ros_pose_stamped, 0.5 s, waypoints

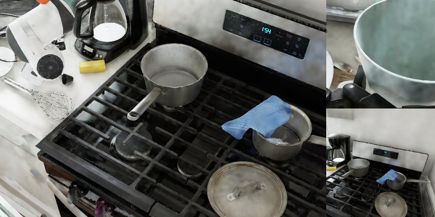R 482 249 65, 42 78 -46, 88 -47 1, 87. Camera -151 -819 1008, 52 45 -73, 65 -76 0
pose: {position: {x: 0.4816, y: 0.2489, z: 0.0650}, orientation: {x: -0.732, y: -0.442, z: -0.446, w: 0.266}}
gripper: {position: 0.0873}

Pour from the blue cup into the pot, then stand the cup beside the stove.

pose: {position: {x: 0.4817, y: 0.2487, z: 0.0651}, orientation: {x: -0.731, y: -0.440, z: -0.449, w: 0.268}}
gripper: {position: 0.0477}
